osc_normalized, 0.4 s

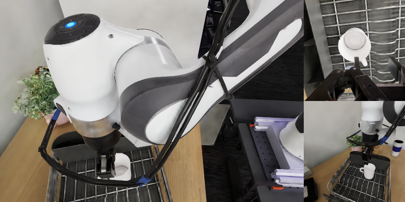R 642 215 210, 0 0 -100, -18 98 0, 50. Camera 528 437 662, 4 -69 -72, -100 -6 0

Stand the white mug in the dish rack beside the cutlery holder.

done
